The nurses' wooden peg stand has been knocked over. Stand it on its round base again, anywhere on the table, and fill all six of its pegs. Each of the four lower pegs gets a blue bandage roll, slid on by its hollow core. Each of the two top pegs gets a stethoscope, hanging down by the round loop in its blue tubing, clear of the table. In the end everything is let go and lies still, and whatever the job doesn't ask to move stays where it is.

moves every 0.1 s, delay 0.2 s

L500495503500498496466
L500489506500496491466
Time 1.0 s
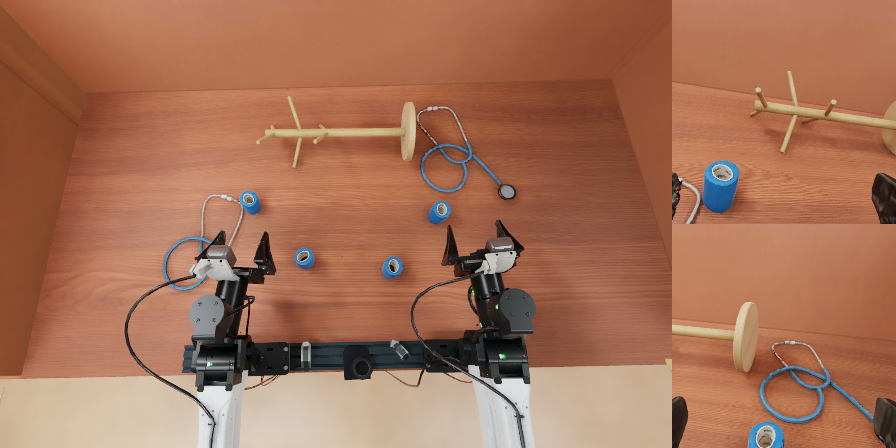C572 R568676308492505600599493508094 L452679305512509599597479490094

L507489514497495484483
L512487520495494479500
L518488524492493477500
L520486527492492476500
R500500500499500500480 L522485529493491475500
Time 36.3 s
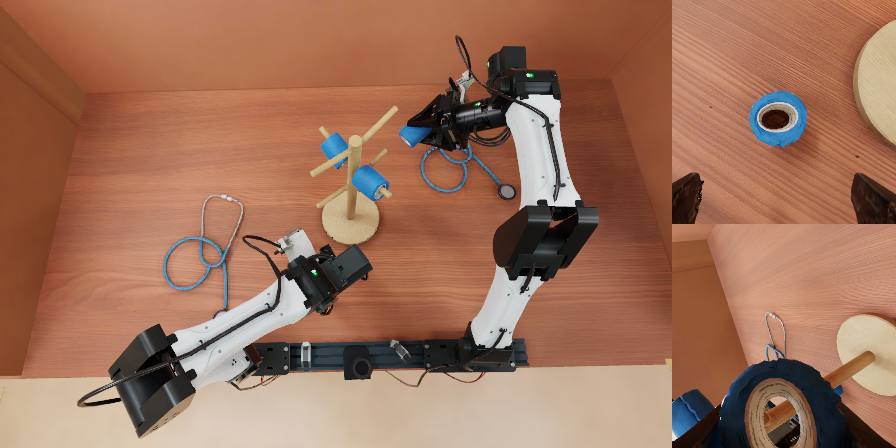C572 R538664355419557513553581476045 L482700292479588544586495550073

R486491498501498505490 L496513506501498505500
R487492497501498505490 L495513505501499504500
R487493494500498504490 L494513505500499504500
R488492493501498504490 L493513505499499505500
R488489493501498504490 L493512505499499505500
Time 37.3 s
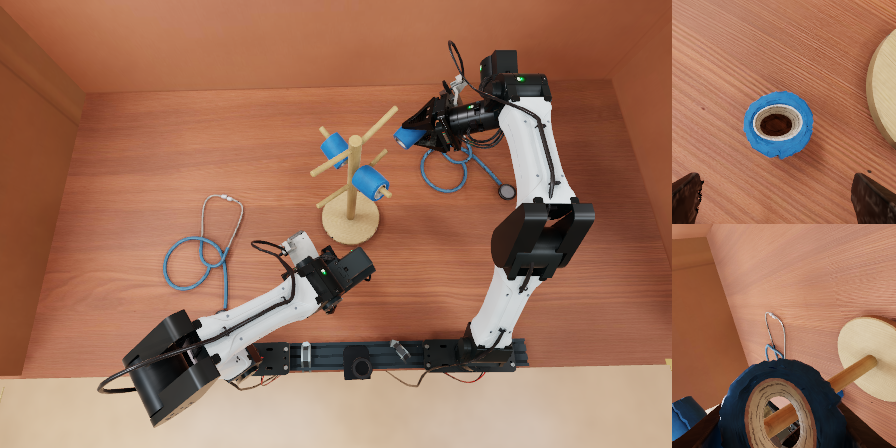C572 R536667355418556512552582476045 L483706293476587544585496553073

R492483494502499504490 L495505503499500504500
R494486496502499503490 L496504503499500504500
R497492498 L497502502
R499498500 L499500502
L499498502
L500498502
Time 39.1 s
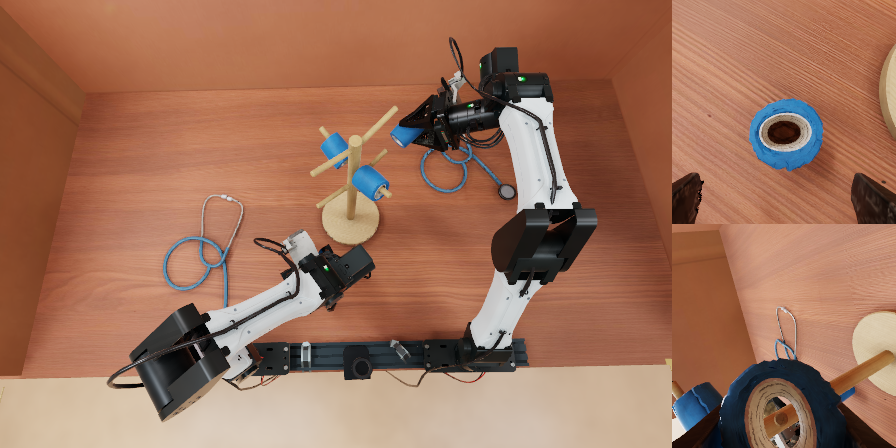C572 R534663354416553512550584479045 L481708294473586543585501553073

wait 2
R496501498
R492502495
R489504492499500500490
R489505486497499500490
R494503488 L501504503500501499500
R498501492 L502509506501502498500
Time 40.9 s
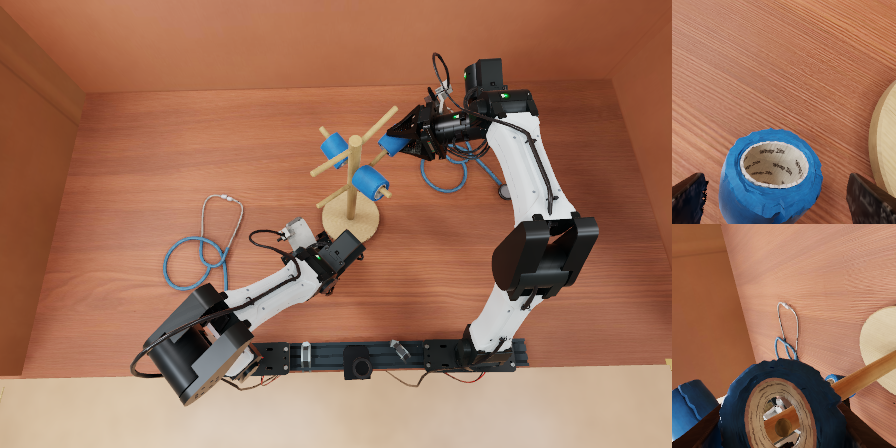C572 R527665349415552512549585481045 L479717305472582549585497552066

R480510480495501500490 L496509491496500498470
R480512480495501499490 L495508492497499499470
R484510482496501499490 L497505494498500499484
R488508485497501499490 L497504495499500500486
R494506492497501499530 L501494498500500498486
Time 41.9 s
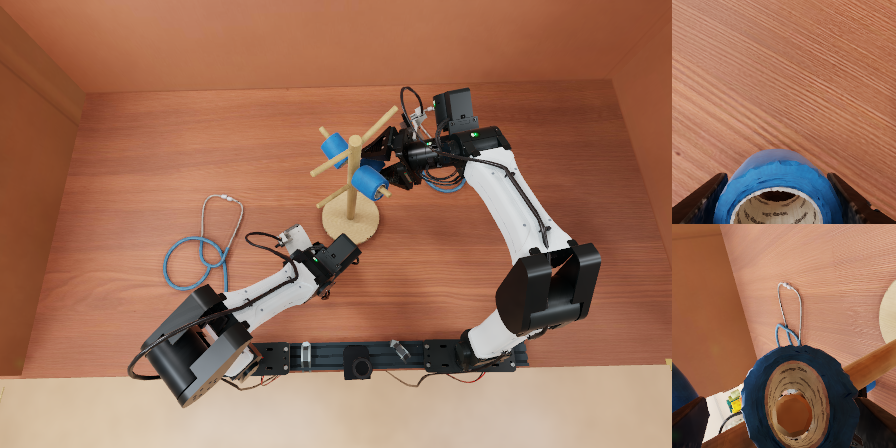C572 R515668337415552510549584479074 L478718300475587543586499552047

R527477501505499501500 L499474501511500488490
R534469506508501501500 L496478499511500488490
R536476509508505494500 L497477500511501488490
R536486511508509488500 L498476500511501488490
R536501513506512482500 L498477500511501489490
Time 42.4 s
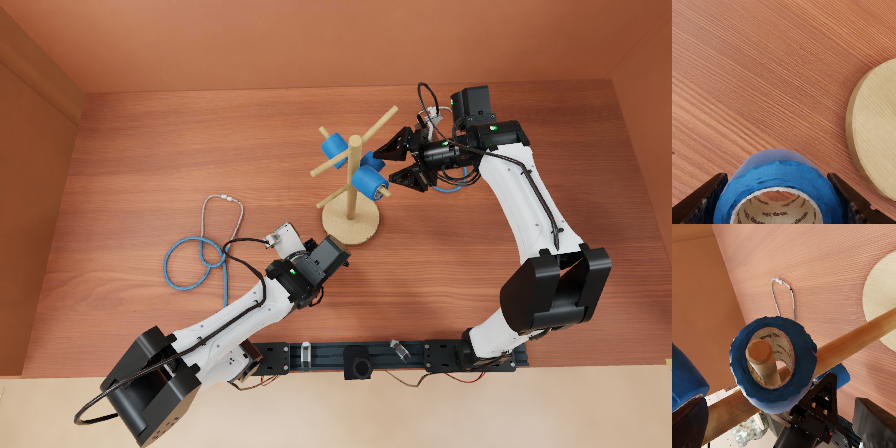C572 R523666335416554510550582474074 L478707301489583555583477551047

R539513514504514479500 L498478499511501489490
R541522515501516477500 L498479499511502489490
R543529514499518476500 L498478499511502489490
R544535514497519476460 L498479499511502489490
R546537513496519476460 L498479499511502489490
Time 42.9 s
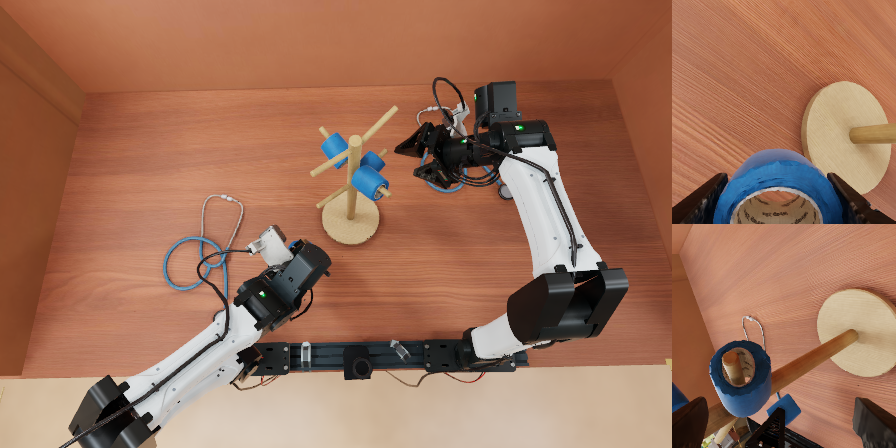C572 R535667339432569524563572471074 L478697301504574568577455545047

R547537513496519476479 L498479499510502489490
R547537512496519476500 L498479498510502489490
R542541511495517475500 L498480498511502489490
R538544510494516475500 L499480498511502489490
R539544509494516475500 L499480498511502490490
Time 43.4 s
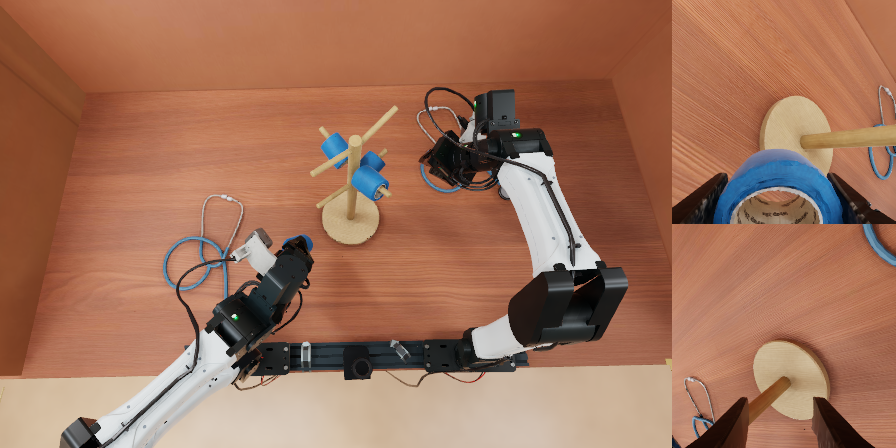C572 R549679343459585534573552456033 L477688301516560578567435536047

R541545509494517475500 L499480498511502490490
R542544507494517475500 L499480498510502488490
R542542507494517475500 L499480498510501487490
R542541506495517475500 L501479499510502487490
R541541505495517475500 L501479499510502487490
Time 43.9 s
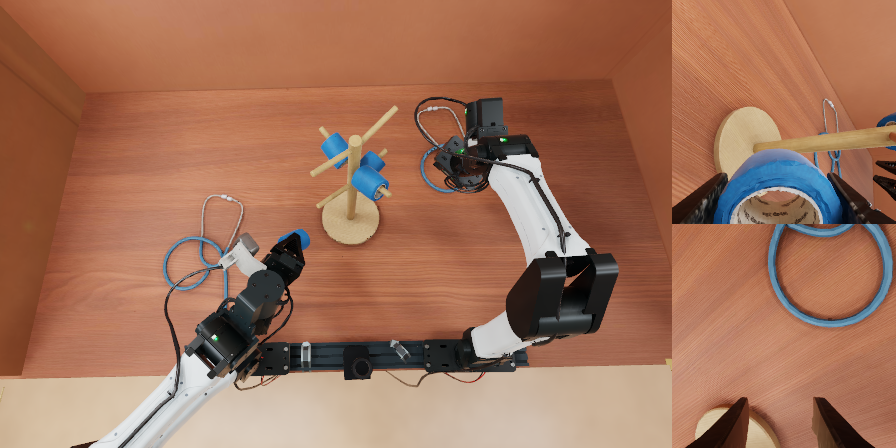C572 R561690347491592538575531442033 L476679300525543587554419524047

R540540503495517476500 L502481500510502488490
R537538502496517476500 L503481500510502488490
R529529500496513482500 L504488500506502492490
R521528496495509487500 L506488503504501494490
R515527497495505492500 L508486507504500495490
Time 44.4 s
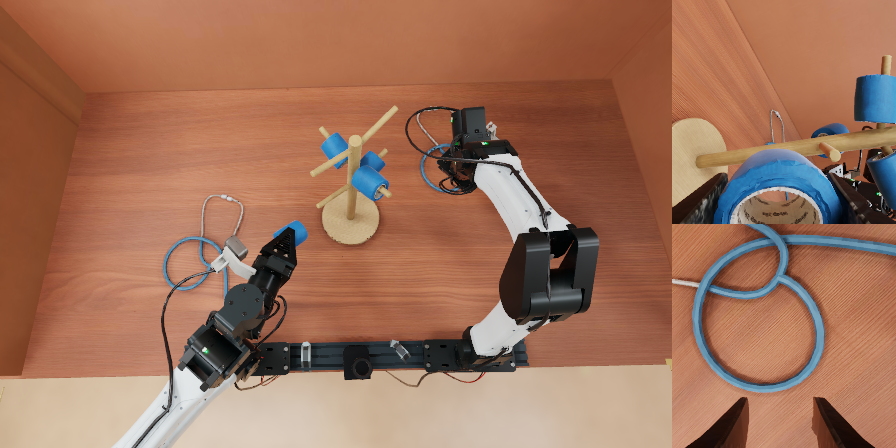C572 R573702350521591536569512428033 L475670301531523592538408510047

R512530496494503494500 L508486508503500496490
R510530495494502496500 L507488507502500497490
R510525495494502496500 L505486505502500497490
R509522495494502497500 L505486503503500497490
R509522495494502497500 L504486503503500498490
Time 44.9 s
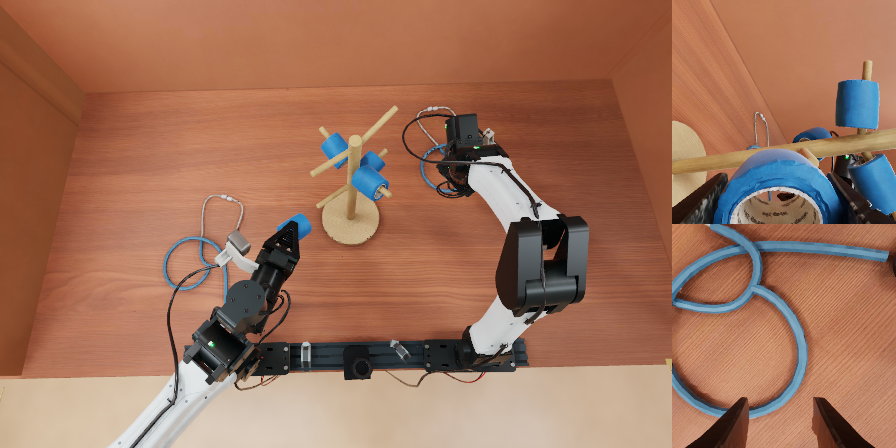C572 R576707350528590534566507426033 L478668304532519593534406507047

R509524495494501497500 L505486502503500498490
R508525494494501497500 L505488502
R509525493494501497500 L505487502502501499490
R509522494494501498500 L504487502
R508519494494501498500 L503485501503501498490
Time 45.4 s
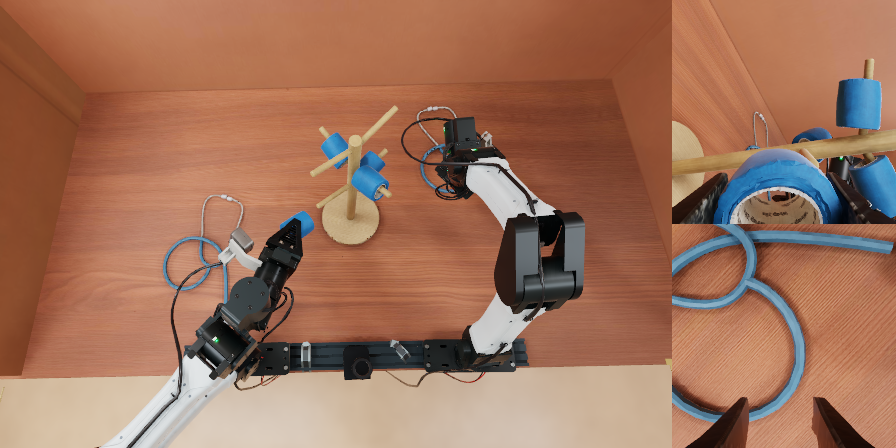C572 R576710349528590532566506425033 L479668305532519593534406507047

R508516495495501498500 L503483501503501498490
R508516496495501498500 L503483500503501497490
R508516496495501498500 L503483500503501497490
R508516496495501498500 L502486500503500498490
R507512496496501498500 L502491500
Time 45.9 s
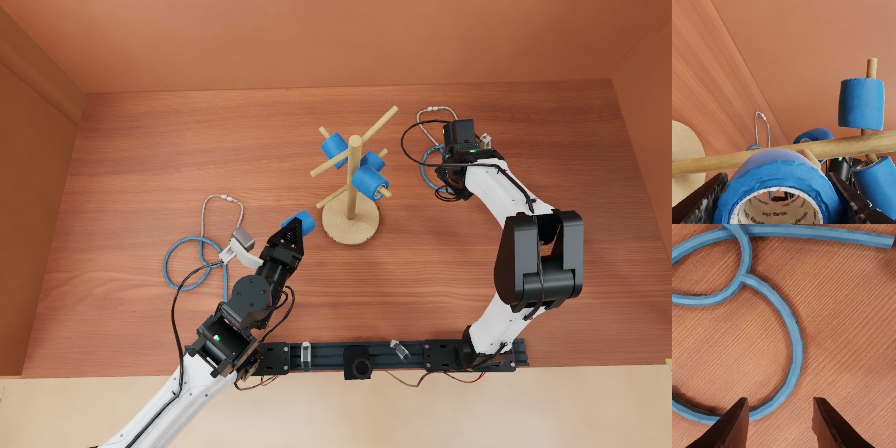C572 R576712349528591531566505425033 L479668305532519593534406507047

R505506498498500498500 L502495500
R503502499
R503501499
R502501500
hold
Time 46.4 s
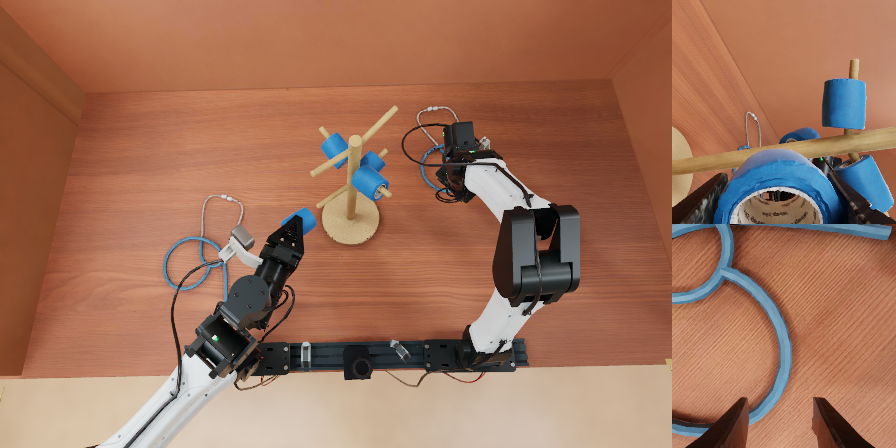C572 R578715348529592528566502425033 L480665305533517593533406505047

hold
hold
hold
L502499502500501499490
L503497505501502498490
R501504503 L502499507
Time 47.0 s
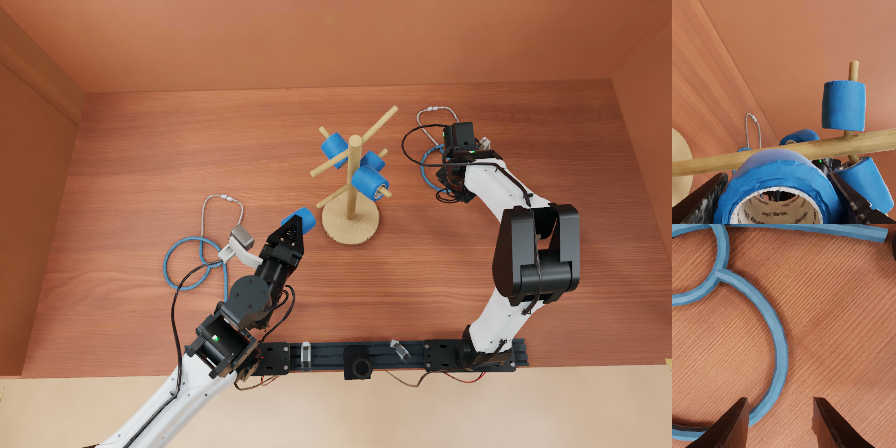C572 R578716348530591528566501425033 L480664305533516593533406505047

R502508505 L500502507499501499490
R504515505 L502502506500501499490
R506519505 L503499505501500498490
R507520504 L505500503
R506520502 L505504502
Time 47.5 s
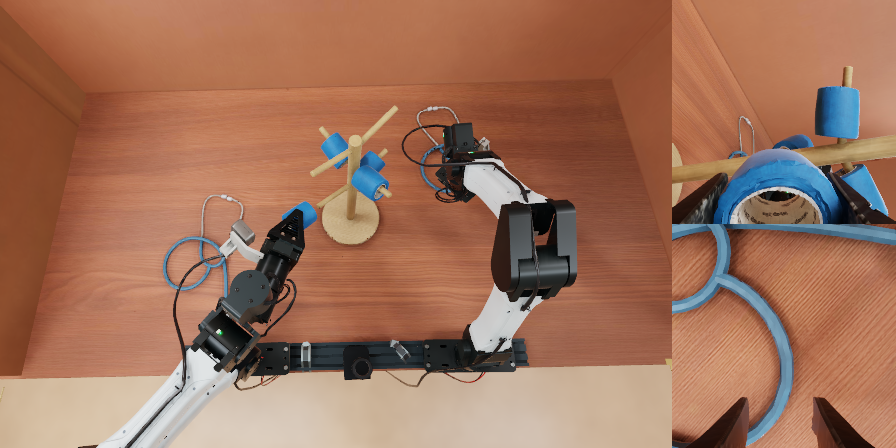C572 R579719350530591529566502425033 L481663308533514593531405503047

R504517501 L504504501
R503513500498500501500 L501503501
R501508499499500501493 L499502500
R500504499499500502493
R498502500
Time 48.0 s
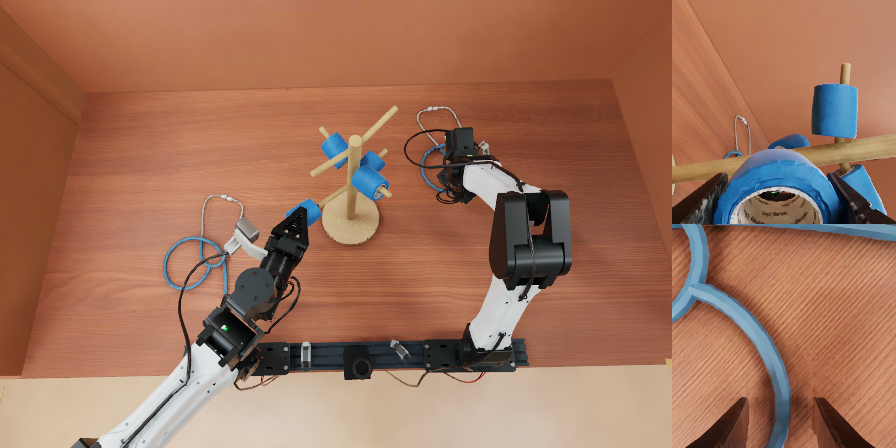C572 R582725351531591528565501424031 L482663309533513593530405503047

R498501499
R497501500 L500502500
R497501500 L500502500
R497501500500500501474 L504501504
R498501500500500501474 L508500508501500499490
R499500499500500501490 L515502513
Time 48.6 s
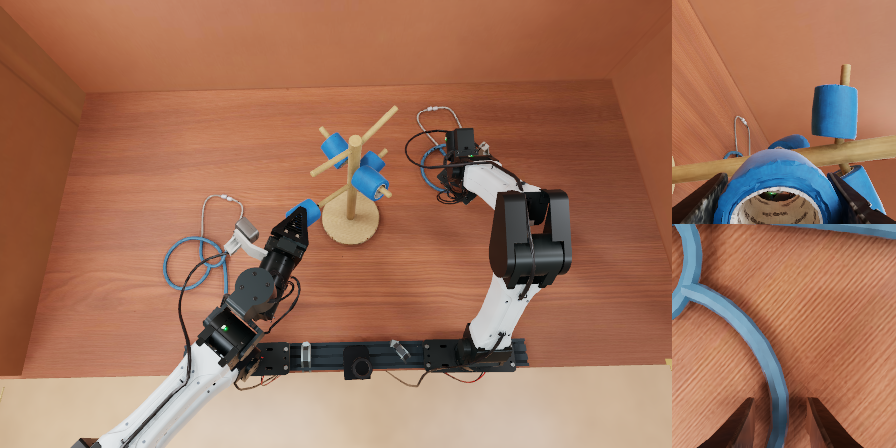C572 R582726351530591527565501424018 L482663309533513594529404503047

R499500499500500500490 L520504515501501499490
R499488505502500501490 L522507517
R499475510504500501490 L522509517
R499465510505500501490 L521507517
R499457509505500500490 L521507517
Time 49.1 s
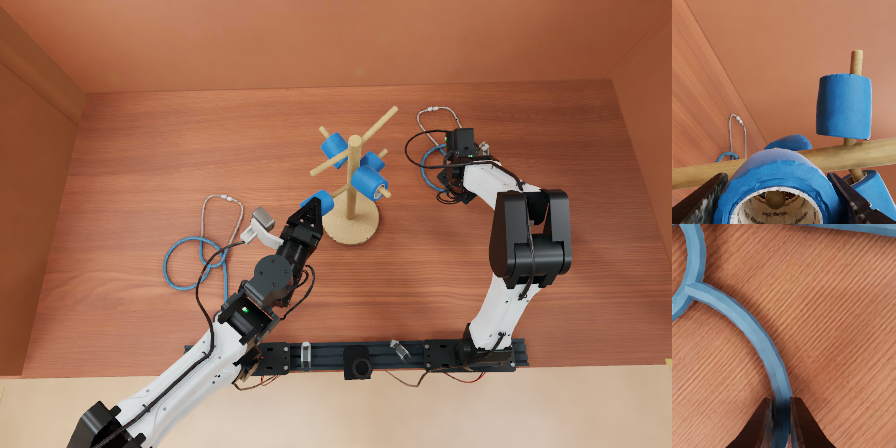C572 R582726351530591527565501424010 L490666315534512593529404502047

R499448510506500500490 L517508514499500501490
R499439514508500500490 L514507511498500502490
R495434517512499505490 L508504506499500501528
R491431520514498510490 L505499503500500500528
R488431519515498514490 L502499501500500500519
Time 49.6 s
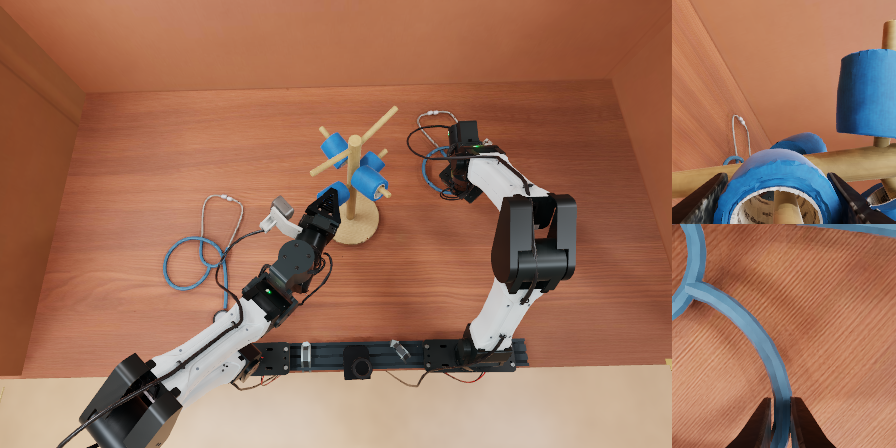C572 R581719347528594520566496425011 L497670321534514593530405504050

R486433517514498515490 L502499501
R483435514514499517490 L495506491498499502500
R481436513514499518490 L488513482497498503500
R481436513514499518490 L481512470496498501500
R480436512514499517490 L476515463494497500500
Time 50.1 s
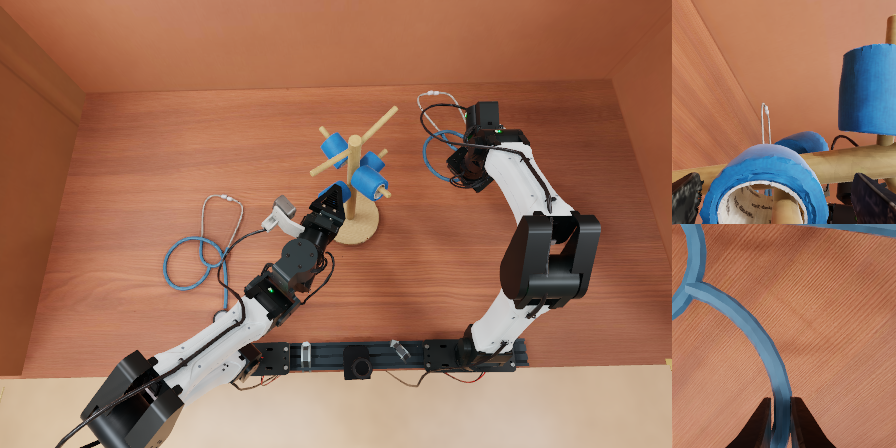C572 R577703348511596524565511425011 L497669321533515593531405504073

R484445512514500513490 L481513471494497500500
R484444510513500514490 L476506483491493495500
R483441507513499515490 L468506490487490492500
R481436507513499517490 L465505492484489489500
R479431508515498518490 L467501494485490486500
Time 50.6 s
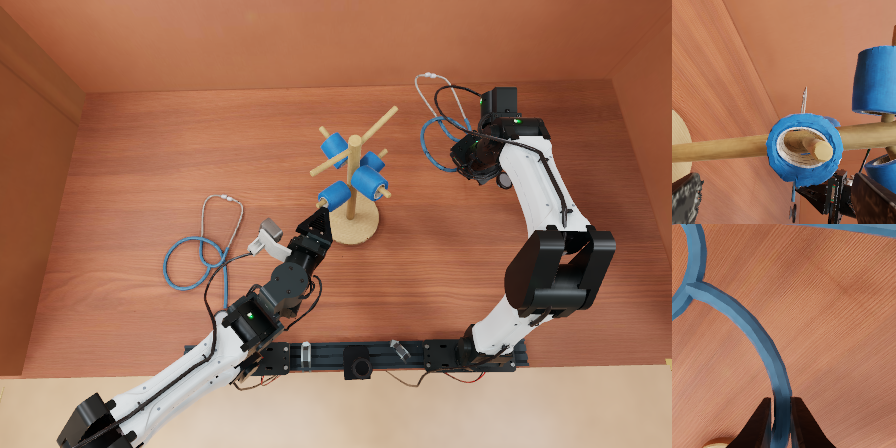C572 R571692348493596527562525426011 L490673309530525592532407515073

R477430507515498518490 L469507494483490487500
R477432505514498519490 L471513493482491488500
R477432503513498519490 L471513493482490488460
R477432502514498519490 L472514493483490489460
R477432501514497519490 L473516493482490490479
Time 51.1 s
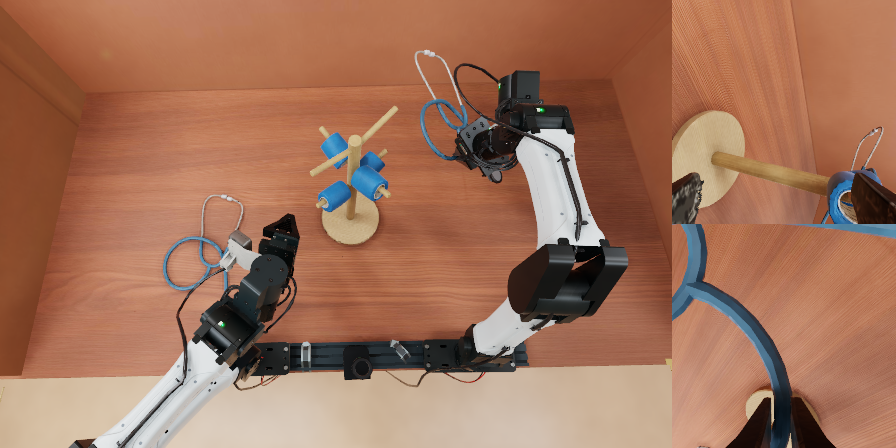C572 R564678349473591531556541428011 L473678306516547587519412544063

R476432499513497519490 L473519492481490491500
R476436500512497520490 L474519491481490491500
R476441502511497520490 L475519490481490491500
R477441500510497520490 L475518490481491492500
R477440499510496520490 L475517490482492493500
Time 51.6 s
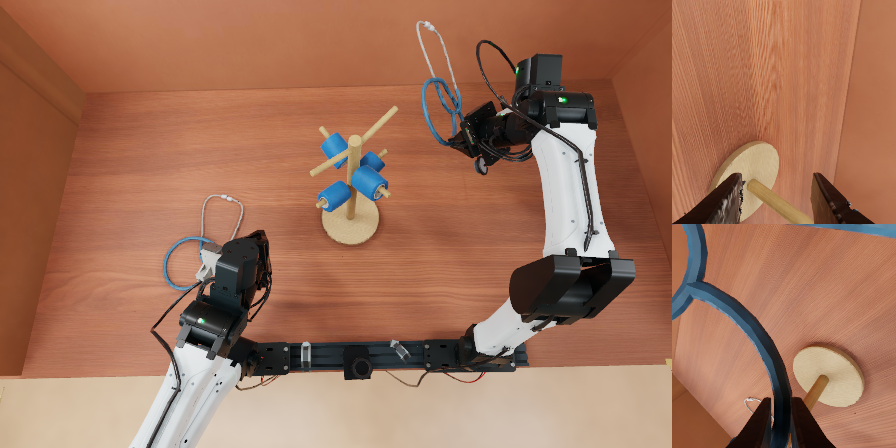C572 R557664349454582535546555431011 L458686303505567574500426567033

R477440498509496521490 L475516489483492494500
R477442498509496521490 L475516488483492494500
R477444498508495521490 L473515488483492494500
R477445497507495521490 L472515488484491493500
R478446496507494521490 L472516488484492493500
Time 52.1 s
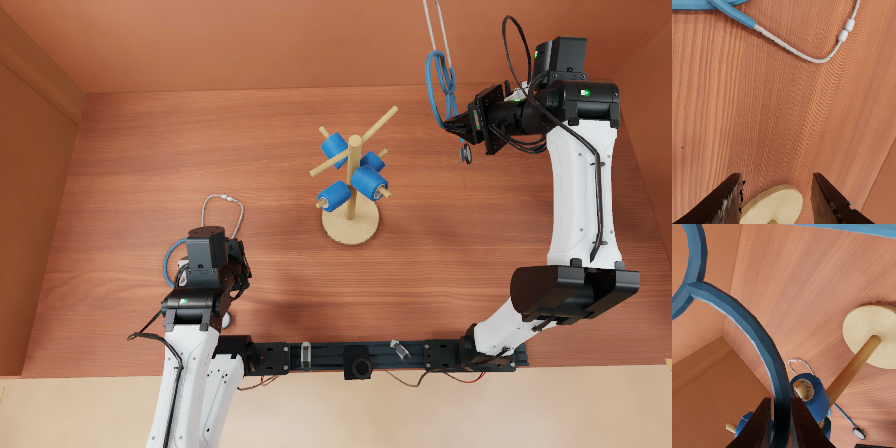C572 R551648348437568538534568435011 L444693298497584553480447583033

R478445494506494521490 L472516487483492493500
R474445493507492521490 L471516487483491493500
R470445492507490521490 L470517486483491493500
R472452492507490520490 L468518485483490494500
R476458493507490518490 L468518484484490495500
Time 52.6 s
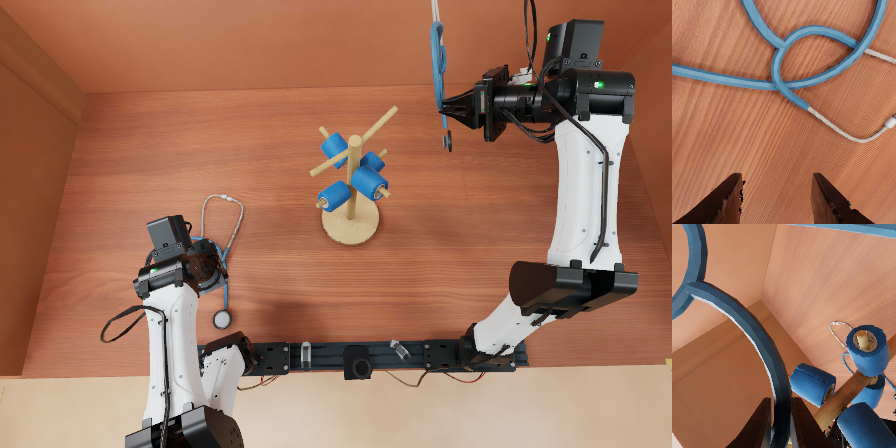C572 R544634348422551537520576438011 L430701293497596529460473587033

R481467491505491514490 L477513488488494497500
R483479491503493510490 L480514490490495498500
R485486493505495507490 L482514492491496499500
R486491492504495505490 L482516491491495499500
R487493488502496504490 L484514492492496499500
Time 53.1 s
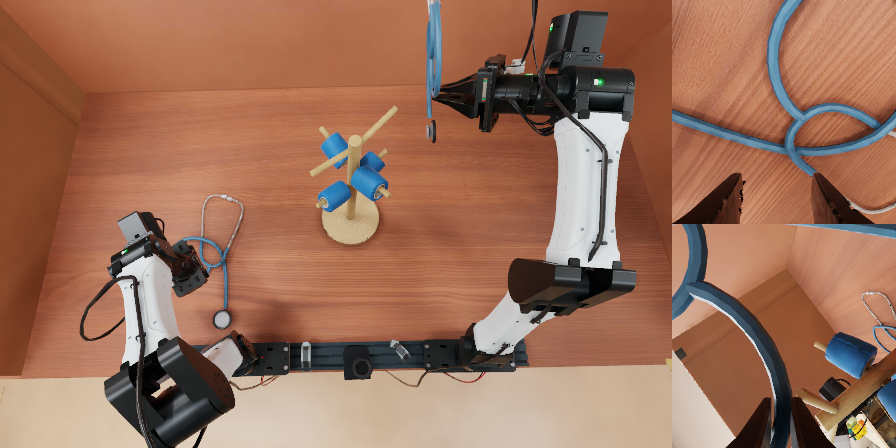C572 R540627349414538534511580441011 L419707289500599511447491584033

R489484486505496503490 L487509495495497500500
R489483485505496503490 L491509495496499500500
R490481484506496503490 L494509495
R490481484507496502490 L495510494
R490480484507496502490 L497511493
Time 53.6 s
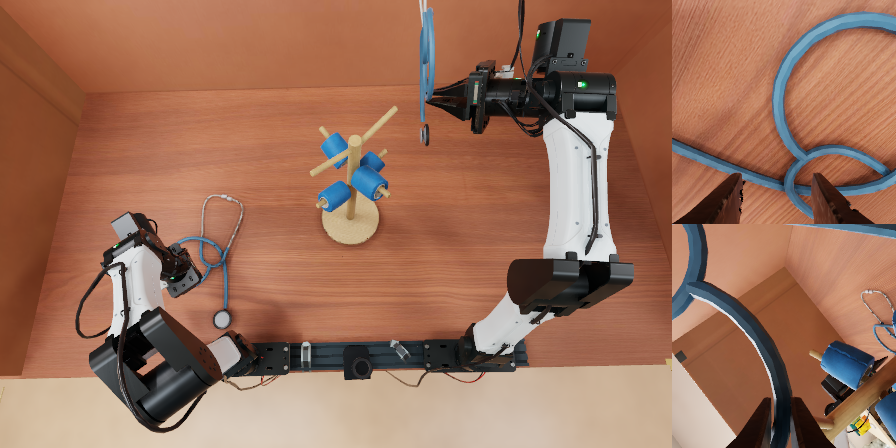C572 R538632351413537532510577437011 L415711288501600504443498582033

R490479484508496502490 L498513491496500499500
R490480485508496502490 L500515489495500499500
R491479485507497502490 L502514488495500499500
R491478485507497502490 L503512487496500498500
R491477485507497502490 L505511487496500498500
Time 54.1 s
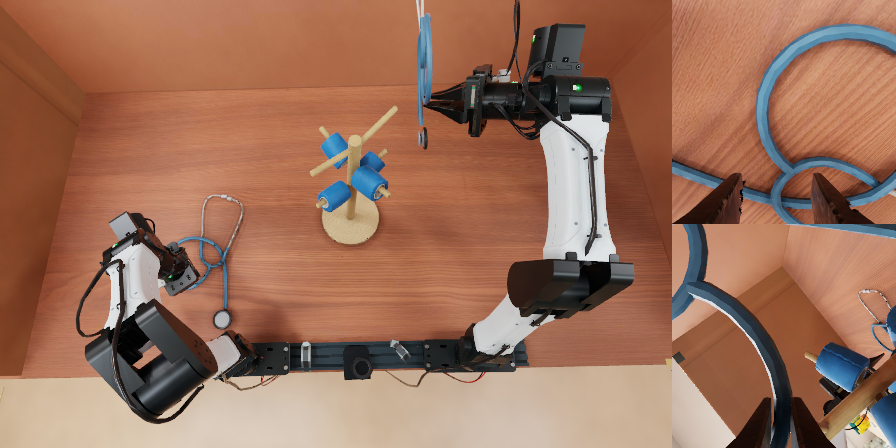C572 R538634350413538531510577437011 L412713289499600505442496582033

R492476485508496502490 L505510487496500497500
R492476486508496502490 L506510487495500497500
R492476486508497502490 L506510487496500497500
R492478487507497502490 L505508490496500498500
R494485490505497502490 L503504494
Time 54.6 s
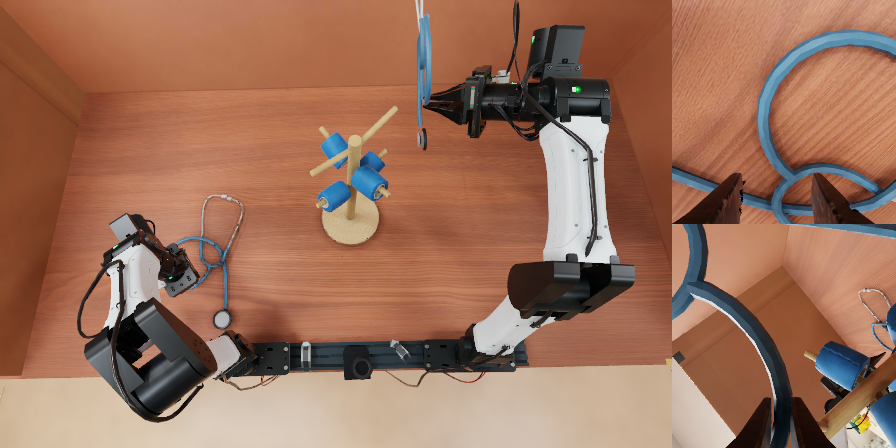C572 R537633350413537532510578438010 L412714288499600503442497582033

R497495496 L501502497
R500503502 L501501498
R501505504
R501505504
R501505504
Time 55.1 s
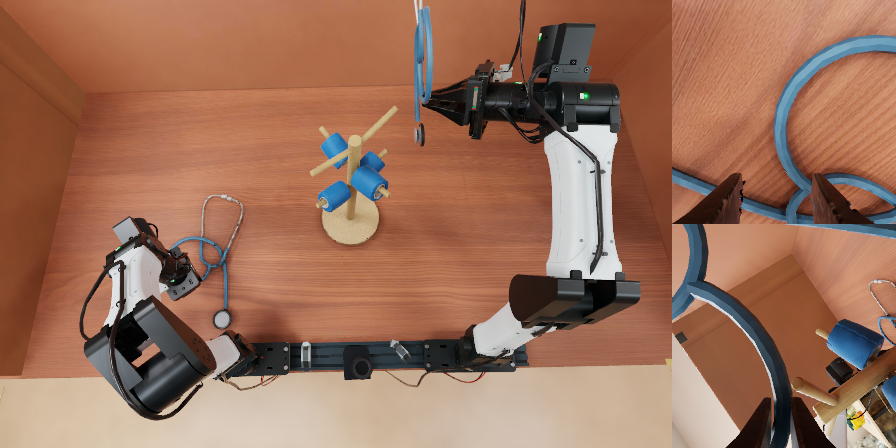C572 R536627346411533531510582443010 L413716286500600501442500582033

R501505504
R501505503
R501505503
R501504503
R501504503
R501502502
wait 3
L498504500
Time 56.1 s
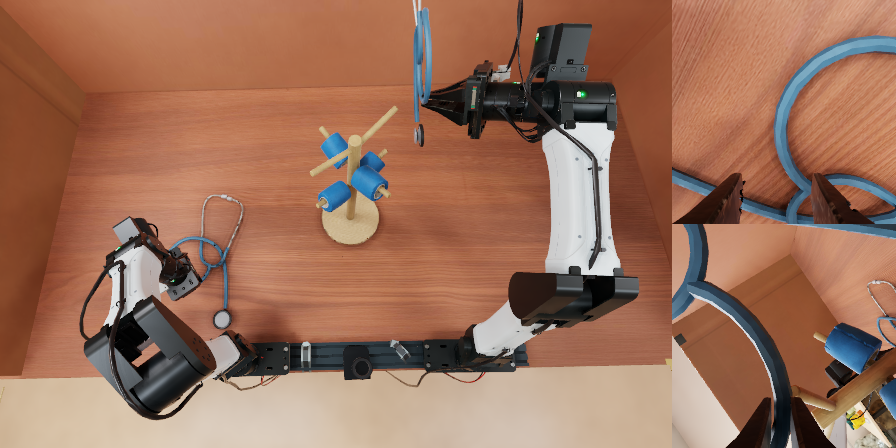C572 R536628347411534531511581442010 L413716286500600501442500582033

L495509501501500501500
L495516499
L496520497500500501500
L498520497
L499519498
L500515498
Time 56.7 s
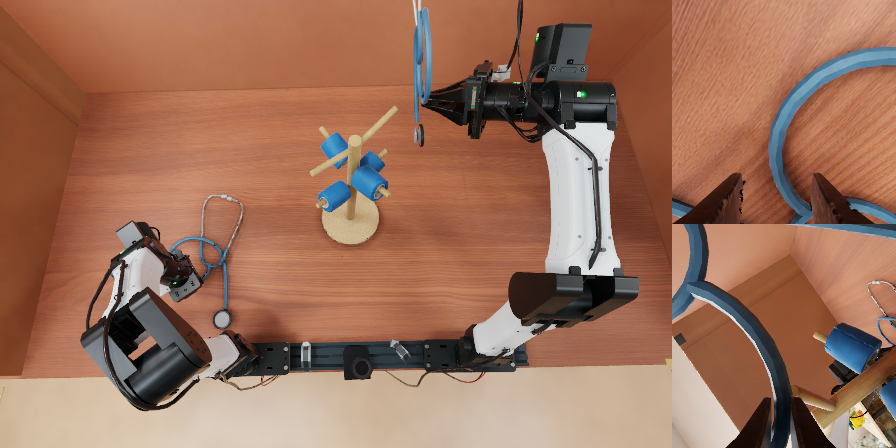C572 R536628347411534531511581442010 L412721286500600501442499581033

L501512497499500500500
L500506498499500500493
L499503500500500500493
L498501501
L498500501
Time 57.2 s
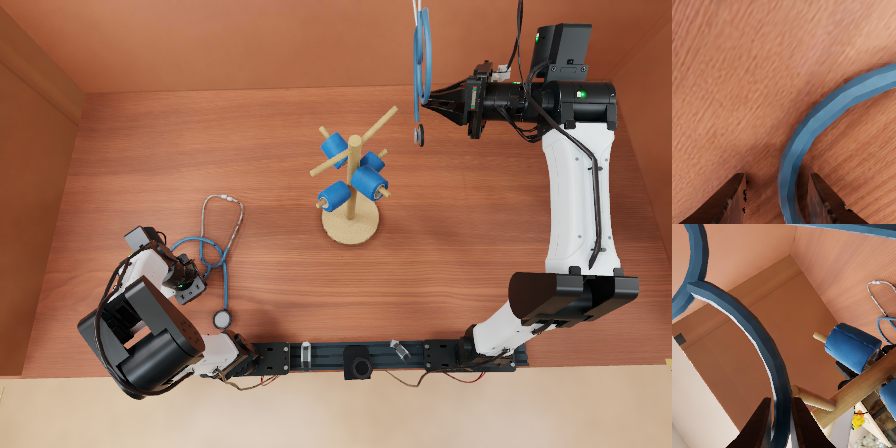C572 R536628347411534531511581442010 L412727285500600499442501581028

hold
hold
L499500501500500501474
L500500501500500500474
L500500500500500500491
L501500500500500500491
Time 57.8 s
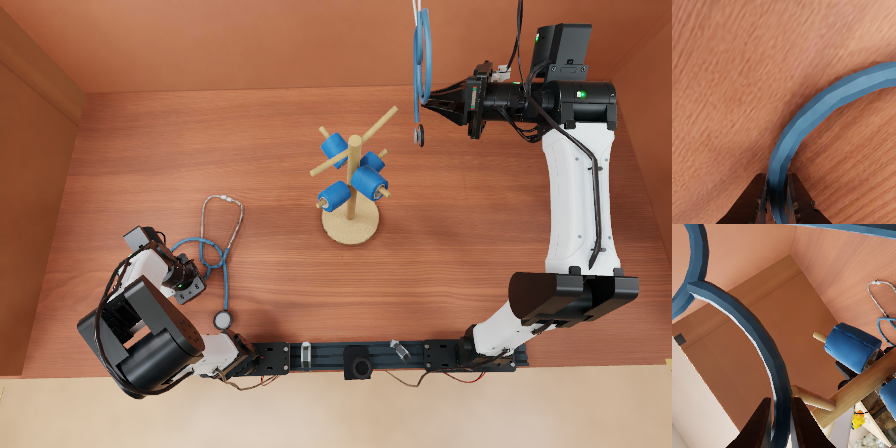C572 R536628347411534531511581442010 L412727285500600500442500581009

L501500500500500500491
L498486503501500501491
L496472506
R498502499501501499490 L495458507503501502491
R497504499501502499490 L491449513507501505491
R496506498 L489450516509502506491
R492513490498502499490 L494451518514506506491
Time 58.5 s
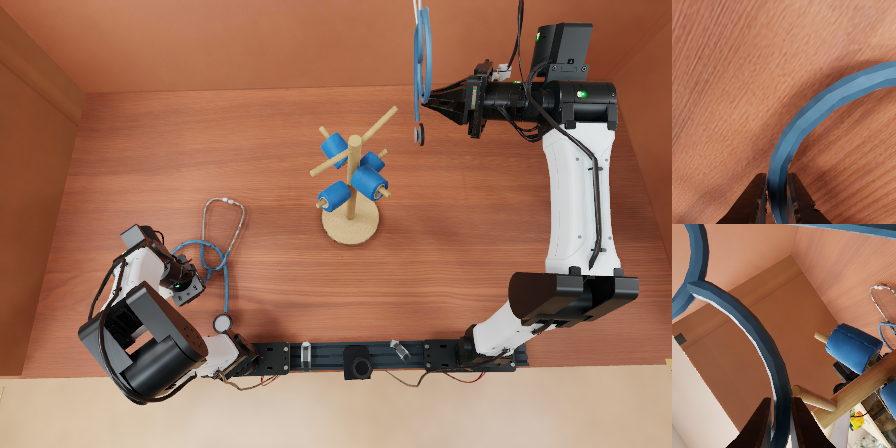C572 R536628347411533532511582444010 L414721283503600496442505581010

R488514485 L499450519519509505491
R489510484 L501458518518509504491
R489512483 L507459520520512503491
R488517484 L515461520522515502491
R487522482497501500490 L519454520525517503491
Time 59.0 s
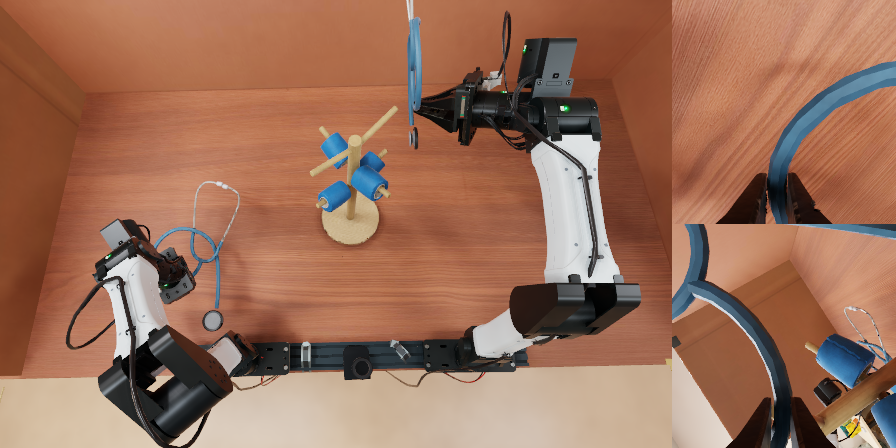C572 R533633346412534533511583445010 L413706285498600508448492585010

R486523482496502500490 L521452520526517504491
R488522483496502500490 L522453519526518503491
R488521483496502500490 L523452519526518503491
R489521484497502500490 L525451519526519503491
R490521484497502500490 L526448519526519504491
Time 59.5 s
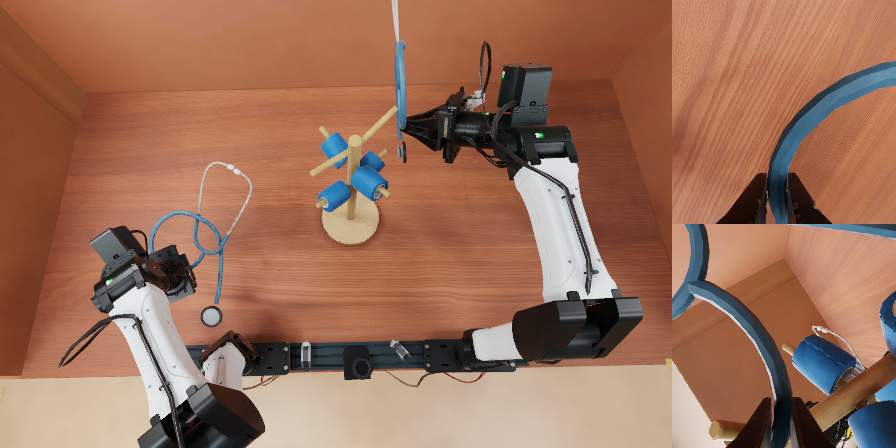C572 R528640342412534533511583446010 L419693289497594534464467587010

R490520484497502500490 L526444519527519504491
R490519485497502500490 L527441518528520504491
R493514488497502500490 L521452515522516503491
R494515488497502500490 L522452513522516503492
R493516488 L524449512523517503491
